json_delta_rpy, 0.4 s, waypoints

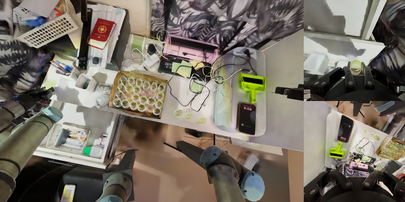R 373 -365 401, 46 2 -89, 1 100 3, 88. L 593 638 67, 68 -19 -71, 23 97 -5, 40. Camera 324 127 722, 19 -11 -98, -14 -99 8

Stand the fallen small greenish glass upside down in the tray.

{"left": {"position": {"x": -24.6, "y": -130.9, "z": 92.0}, "rotation": {"roll": 3.0, "pitch": 24.3, "yaw": -10.4}, "grip": 0.00}}
